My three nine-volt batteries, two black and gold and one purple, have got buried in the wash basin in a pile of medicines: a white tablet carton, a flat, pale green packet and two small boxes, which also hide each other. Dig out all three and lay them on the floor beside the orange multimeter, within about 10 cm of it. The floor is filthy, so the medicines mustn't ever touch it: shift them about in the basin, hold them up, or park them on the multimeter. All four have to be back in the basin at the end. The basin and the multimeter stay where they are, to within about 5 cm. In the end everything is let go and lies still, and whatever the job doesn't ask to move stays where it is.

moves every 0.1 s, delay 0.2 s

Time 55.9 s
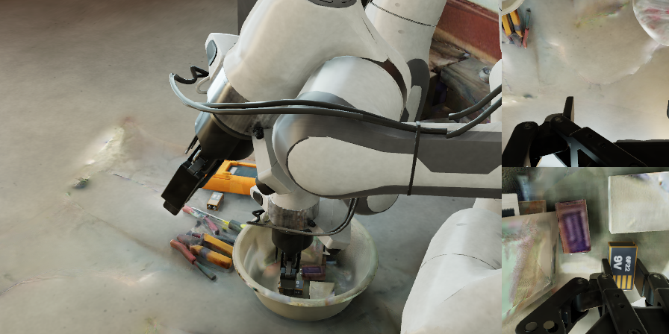C535 R515723461499600500484500401026e585569487 L476628410458587525453503412088e614587349

R504427507500486499490
R503435517500482499490
R501445526500480498490
R498461536500478498490
R495473542499478497490
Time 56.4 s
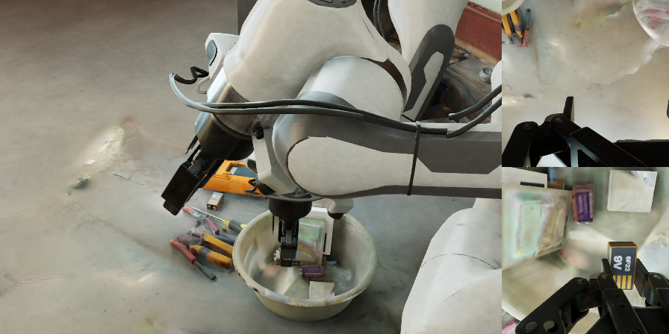C535 R513703462498600501498501400026e599563488 L476628410458587525453503412088e614587349

R492482545498478497490
R491487546498479497490
R490488544498479497490
R489490542498479497490
R487491541498479497490
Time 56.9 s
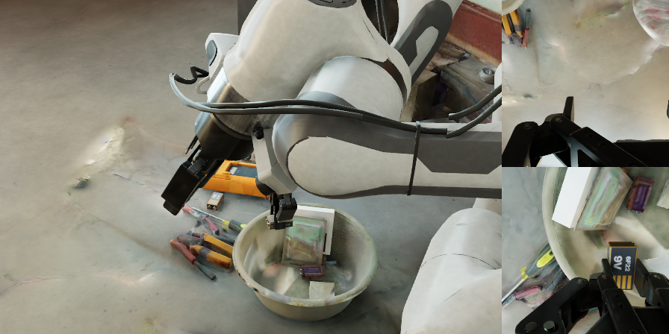C535 R509696478498600502523503403026e605561490 L476628410458587525453503412088e614587349

R486495540497478497490
R484499541497477497490
R483503540497475497490
R482506539497473497490
R481508538497472497490
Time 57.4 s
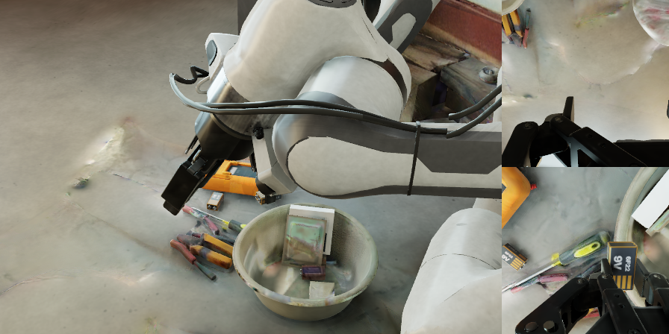C535 R504694495498600503547503412026e602562493 L476628410458587525453503412088e614587349

R480510537497471498490
R479512537497471498490
R478513537497471499490
R477514535497471499490
R477515532497471500490
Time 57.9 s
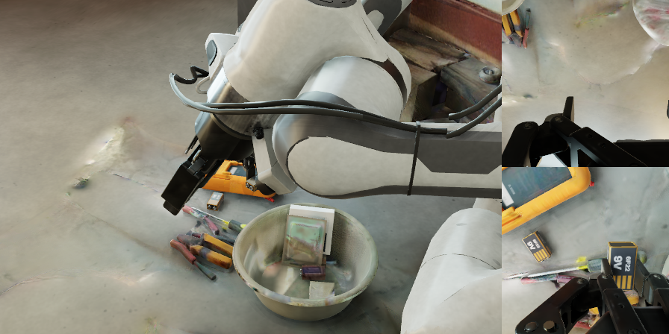C535 R499698510500600502573502432026e594564498 L476628410458587525453503412088e614587349

R478520527497473500490
R478525524497476501490
R481534514498480501490
R484537506498483501490
R487537500498486501490
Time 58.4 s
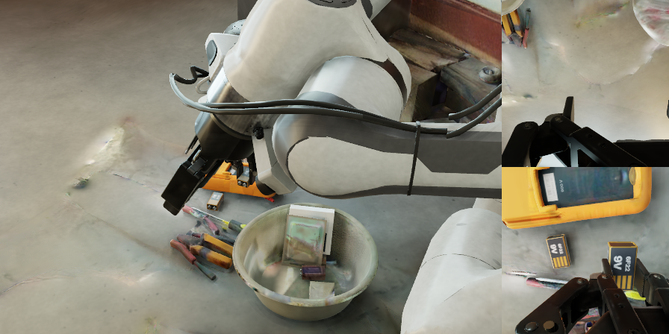C535 R493707522501600501591499459026e584570503 L476628410458587525453503412088e614587349

R488529499498489501490
R489522499498492502490
R490516500499494502490
R491512501499495502490
R492509501499496502490
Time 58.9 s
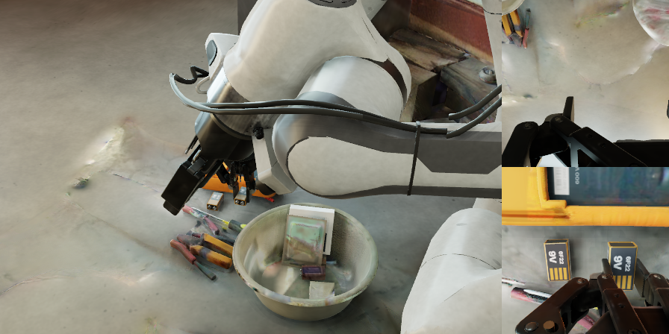C535 R492719522502600501595498468026e577575506 L476628410458587525453503412088e614587349

R493507500498497502490
R494507500498497502490
R495507500498497502490
R495506500498497502490
R495504500499497502490
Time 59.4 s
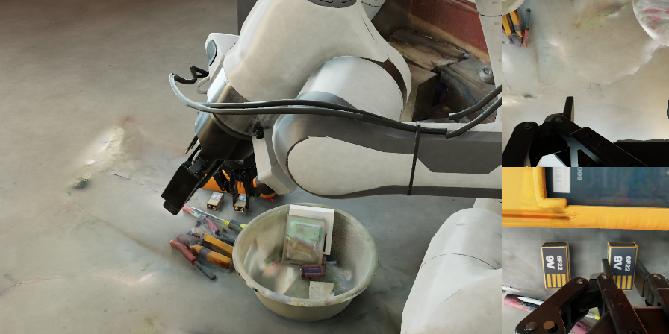C535 R492723522502600501595498470026e574577507 L476628410458587525453503412088e614587349

R496502500499497502490
R495500500499498502490
R495500500498498502490
R496500500498498502490
R496500500498498502490
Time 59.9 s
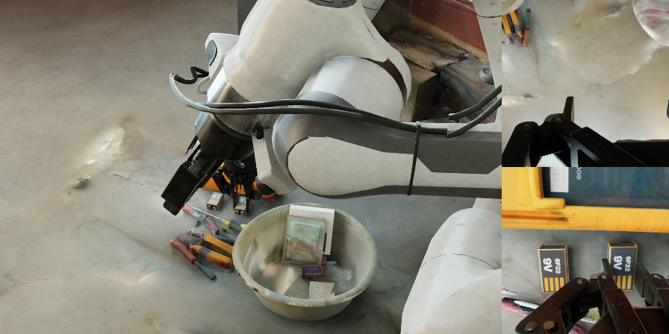C535 R492725522502600501595499470026e573578507 L476628410458587525453503412088e614587349

R496500500498498502525
R496500500499498502525
R497500500499499501525
R499500499499499500516
R499499499499500500507
hold
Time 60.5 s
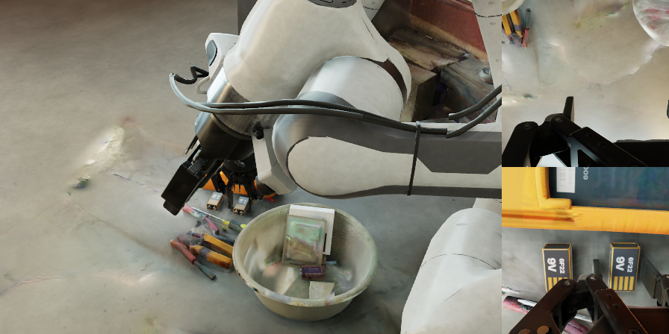C535 R491725522500600500596500472047e573578508 L476628410458587525453503412088e614587349

hold
hold
hold
hold
hold
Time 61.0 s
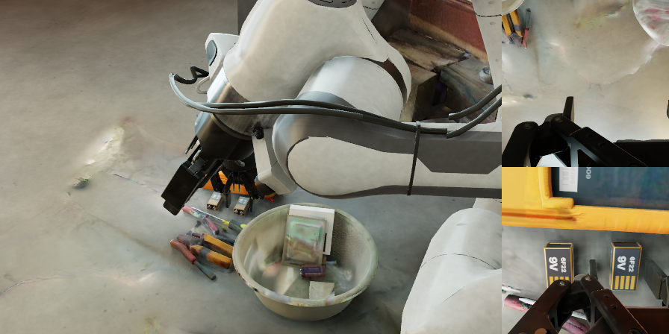C535 R491725522500600500596500472051e573578509 L476628410458587525453503412088e614587349

hold
hold
hold
hold
hold
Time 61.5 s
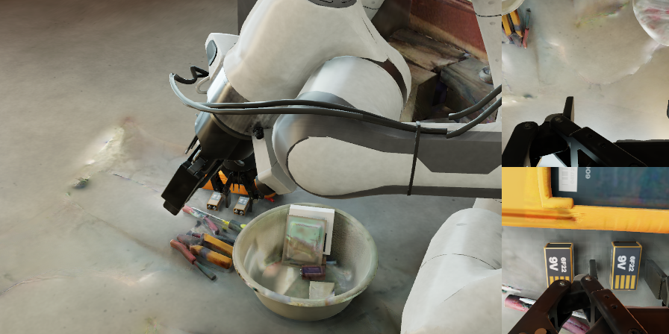C535 R491725522500600499596500471051e573578508 L476628410458587525453503412088e614587349

R503490499
R504481499
R504467499
R505454500
R506446495501499499522
R507442490501499499522
R510448479501494499519
R514456470500490499509
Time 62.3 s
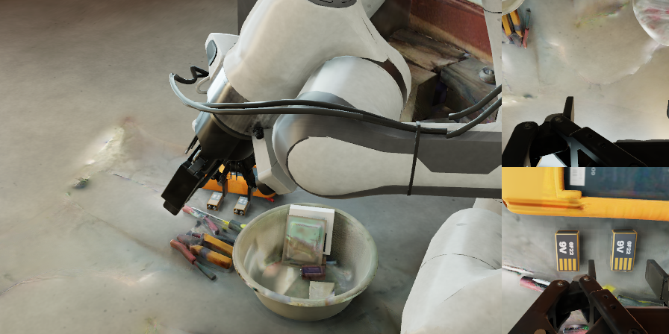C535 R489715521499600499596501472058e578574507 L476628410458587525453503412088e614587349

R519466463500487499500
R524473459501487499500
R525477460501487499500
R530481460501489499500
R534482461501491499500
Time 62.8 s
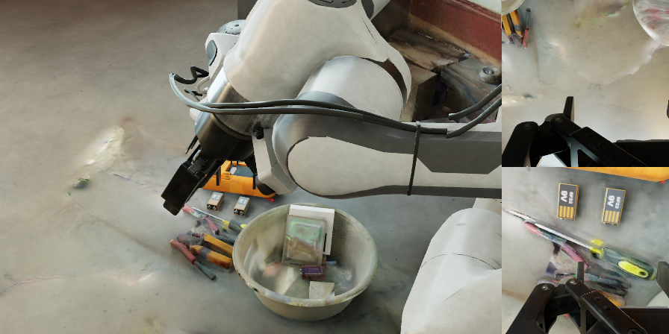C535 R490700507499600499599501487072e588567501 L476628410458587525453503412088e614587349

R537484463502493499500
R541487465502495499500
R544490467502498499500
R545492469
R547493471
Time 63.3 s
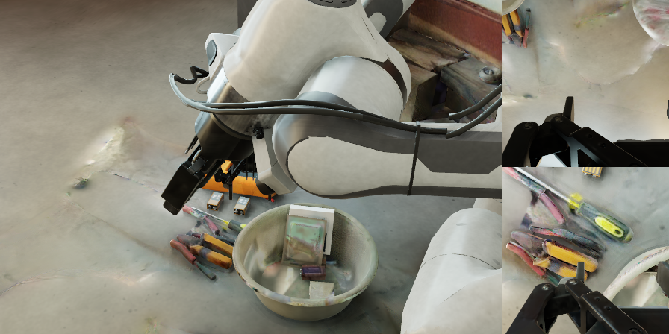C535 R497697493500600498600500497072e595564496 L476628410458587525453503412088e614587349

R547494471502503501500
R546495472502503501500
R545499472502503502500
R544503473502503503500
R541506474502504503500
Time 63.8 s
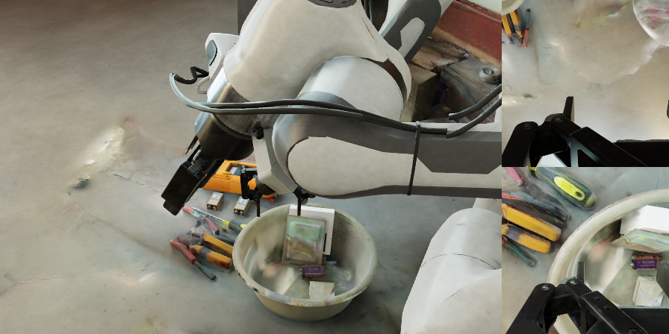C535 R511696480503600498600497499072e605561490 L476628410458587525453503412088e614587349

R534516482502504503500
R525523489502504503500
R518527495502504503500
R513527497502504503500
R508521498502503503500
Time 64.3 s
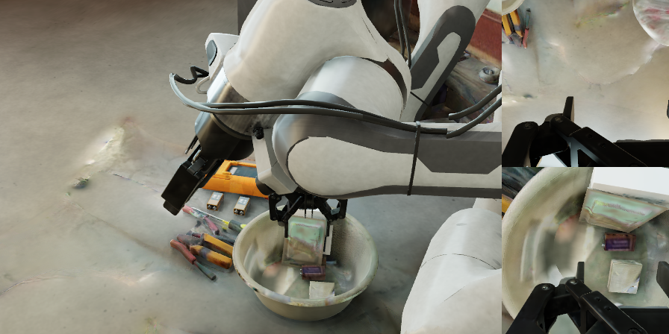C535 R524702470502600498600498499072e610560487 L476628410458587525453503412088e614587349

R504519499502502502500
R502517500502502502500
R501515501502502502500
R501515501502502503500
R502513502502502503500
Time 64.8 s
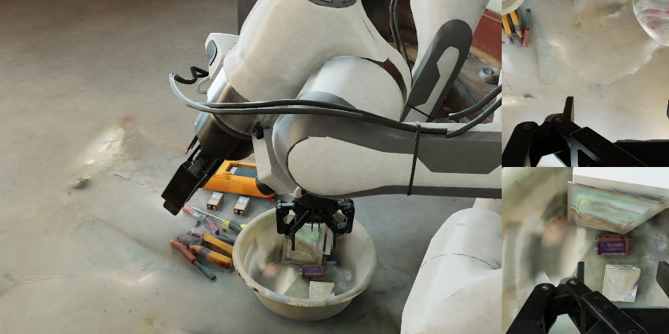C535 R526708469502600498600498498072e606561488 L476628410458587525453503412088e614587349

R502513502502502502500
R502512503502502502500
R502511503502502502500
R501509503502501502500
R501506504502501502500
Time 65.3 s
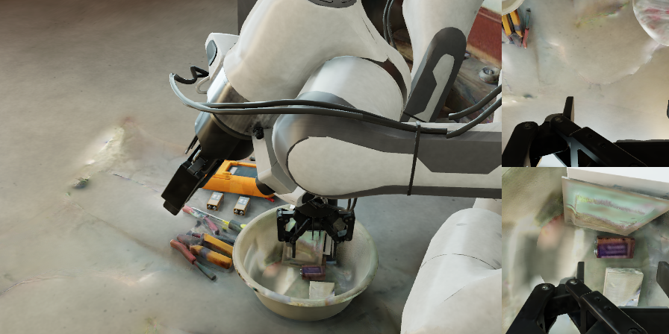C535 R526712468502600498600498497072e602562488 L476628410458587525453503412088e614587349

R500504504502502503500
R500502505502502503500
R500502505502502503500
R500502505502502502500
R501502505
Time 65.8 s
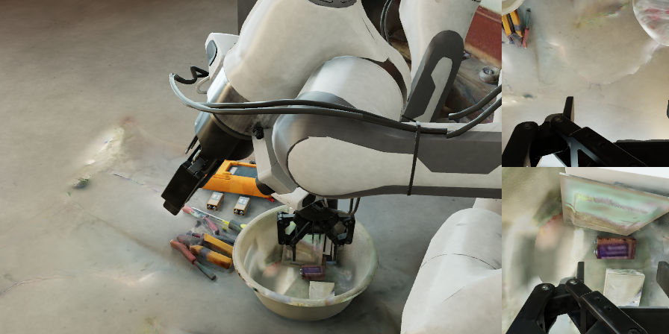C535 R526713468502600498600498498072e601562489 L476628410458587525453503412088e614587349

R501501503
hold
hold
hold
hold
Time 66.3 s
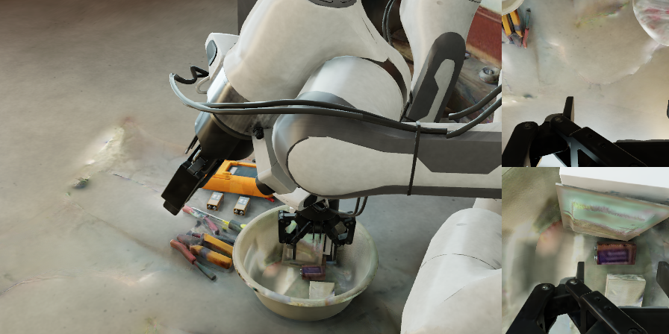C535 R527714470500600500600500496072e601562489 L476628410458587525453503412088e614587349

R498506500
R496512500
R496517500
R497520499
R498521498
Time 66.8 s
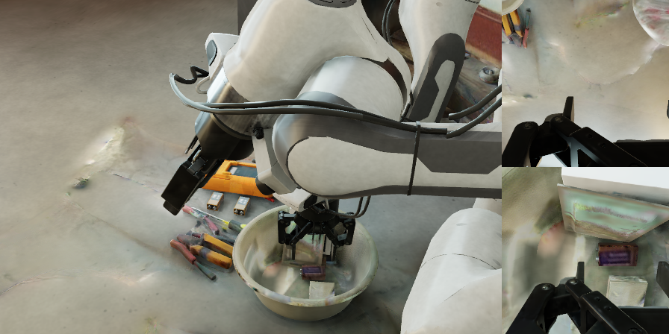C535 R526715470500600501600500496072e599563489 L476628410458587525453503412088e614587349

R498521498
R498519498
R499518498
R498514498
R498510498
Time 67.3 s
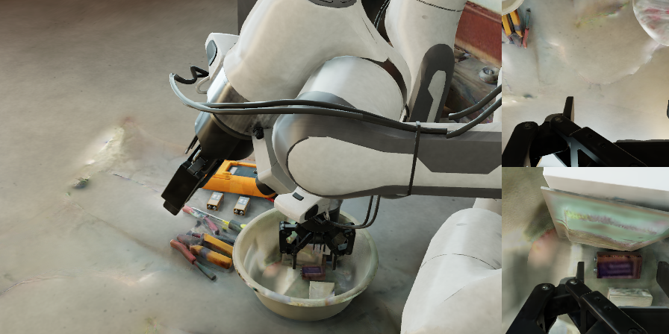C535 R527722470500600500600500496072e592565491 L476628410458587525453503412088e614587349

R497506498
R496503499
R495502499
R495501499
R495501499500500500460
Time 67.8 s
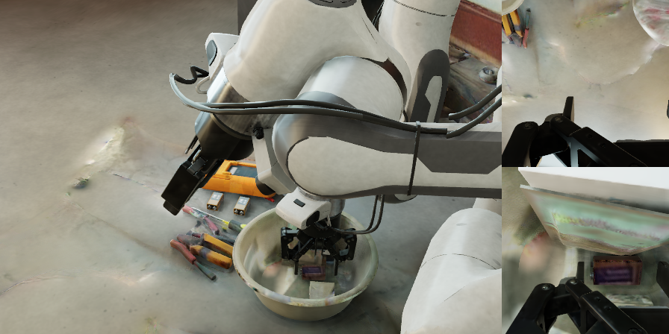C535 R528724470500600500600500496072e590566491 L476628410458587525453503412088e614587349

R495501499500500500460
R495502499500500500460
R497502499500500500460
R498502500500500500460
R499502500500500500460
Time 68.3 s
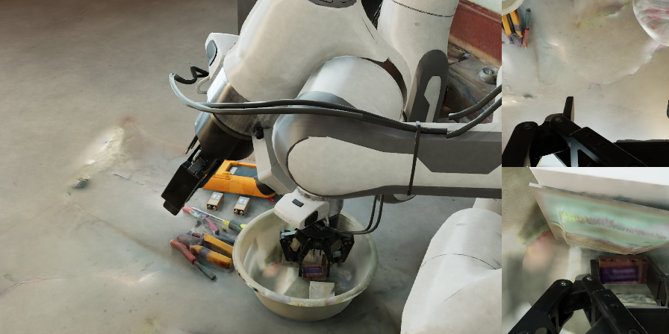C535 R527724470500600500600500496048e589566491 L476628410458587525453503412088e614587349

R499502500499500500460
R499502500499500500460
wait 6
R499492499
R498482498
R498462497
R500444498500500499490
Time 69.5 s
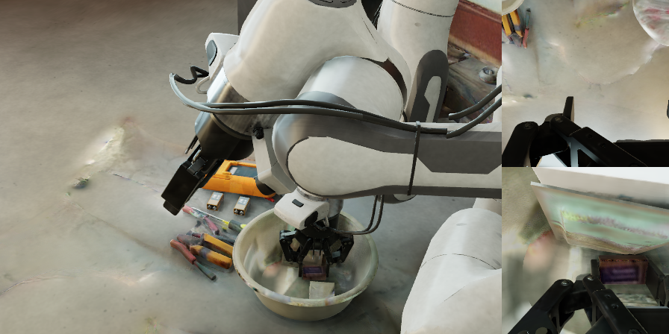C535 R527724470500600500600500496048e591566491 L476628410458587525453503412088e614587349

R504431502
R506425506502500499490
R504430513502501500490
R502438519
R495454527501502499490
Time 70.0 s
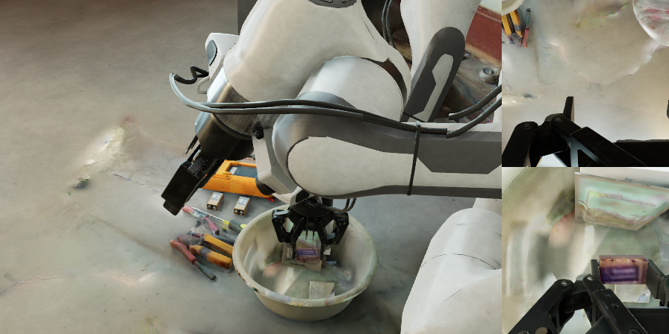C535 R523708468499600499600501493048e603562488 L476628410458587525453503412088e614587349

R488467533500502498490
R484478536499503497490
R481486539499502497490
R479491540499502497490
R478494539499501496490
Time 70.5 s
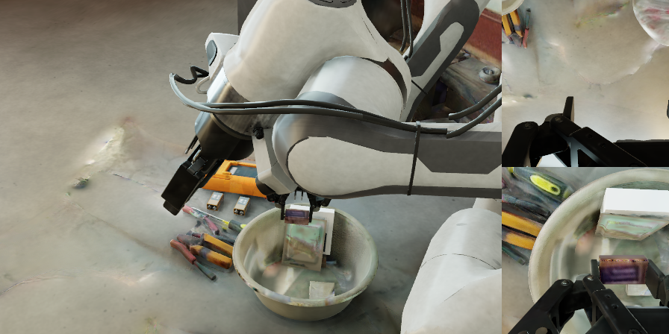C535 R516693479497600501599503487048e614560488 L476628410458587525453503412088e614587349

R481499540499501496490
R483503542499502496490
R486506542499502496490
R493510542499502496490
R498514542499503497490
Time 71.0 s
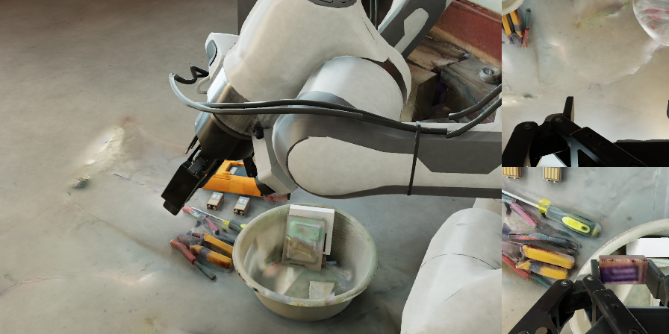C535 R507693495497600500598503480048e607561492 L476628410458587525453503412088e614587349

R502516541499503497490
R504521539500503498490
R503525538500503500490
R503527534500504500490
R502534524
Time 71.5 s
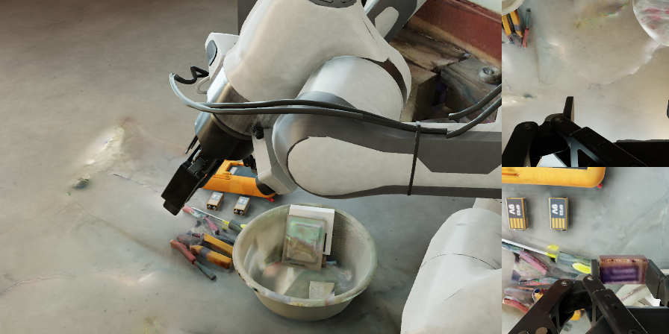C535 R507700511500600501596500472048e599563497 L476628410458587525453503412088e614587349

R501539514499501500490
R500540506
R499529501
R498524500499500500490
R497519499
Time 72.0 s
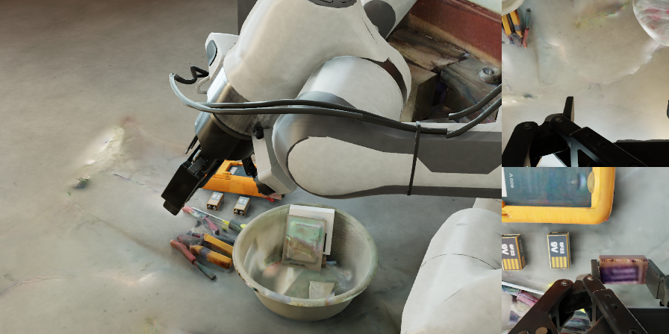C535 R508712518500600500595500469048e591566502 L476628410458587525453503412088e614587349

R497516500
R498511500
R499509500
R499507500
R499507500
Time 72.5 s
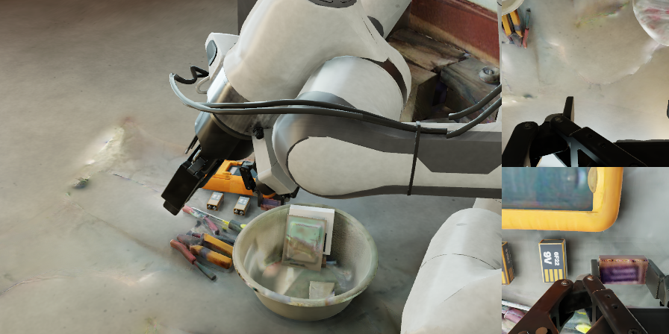C535 R508721517501600500595499469048e584570505 L476628410458587525453503412088e614587349

R500507499
R500504499
R501504499
R502504499
R502503499
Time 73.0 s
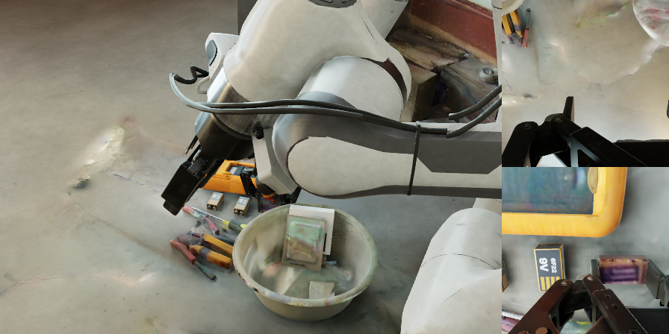C535 R508724517501600500595499469048e582571506 L476628410458587525453503412088e614587349

R502501499
R502501499
R502501499
R502501499
R502501499500501501521
R502501499500501501521
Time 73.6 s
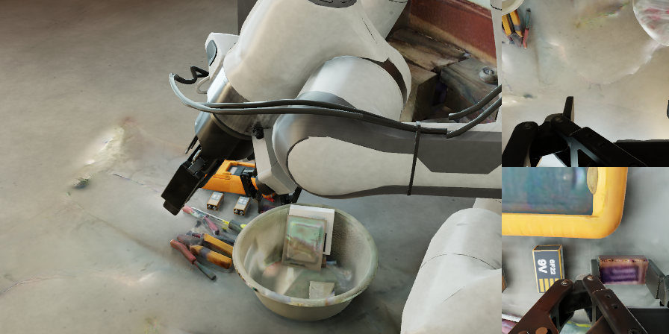C535 R508725517501600500595499469048e581572506 L476628410458587525453503412088e614587349

R502501499500500501521
R503501499500500500514
R503498499
R502497500
R501496500
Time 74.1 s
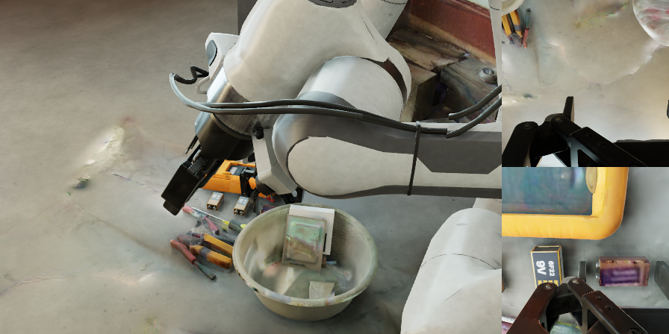C535 R508726517500600500595500469069e581572506 L476628410458587525453503412088e614587349

R501496500
R501496500
R501496500
R501496500
R502497500
R502498499
R502499499
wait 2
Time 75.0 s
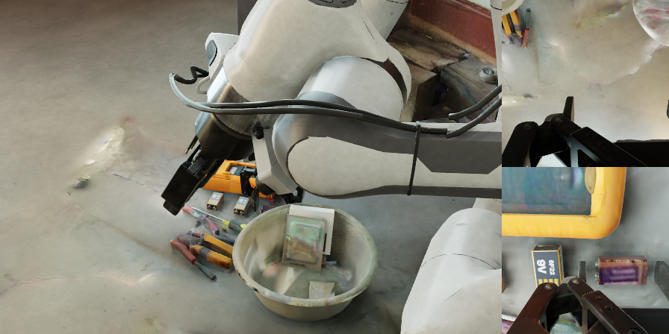C535 R508725517500600500595500469069e581572506 L476628410458587525453503412088e614587349

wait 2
R502491499
R503482499
R504470499
R504461499
R503451499
R502445498
